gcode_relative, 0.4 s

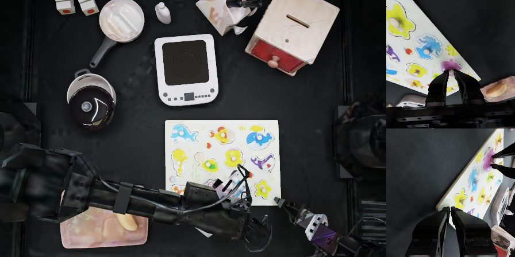R -153 -228 24, 39 63 -67, 36 57 74, 0. L -128 -62 31, 6 8 -99, -77 63 1, 10. Camera -12 3 677, 7 -2 -100, 1 -100 2

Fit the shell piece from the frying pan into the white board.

T1 G91 G1 X-0.3 Y-0.5 Z0.0
T2 G91 G1 X2.1 Y3.9 Z-4.7 A-5.6 B4.4 C-0.5 S0.0
